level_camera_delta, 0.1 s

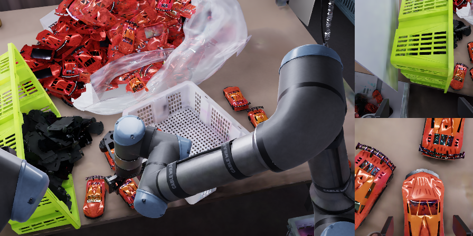R -150 1052 705, -11 98 14, 81 1 59, 77. L -384 670 475, -21 87 44, 90 0 43, 87. Camera 1095, 0 73 68, 100 0 0

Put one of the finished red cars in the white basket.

R500519501500501500501
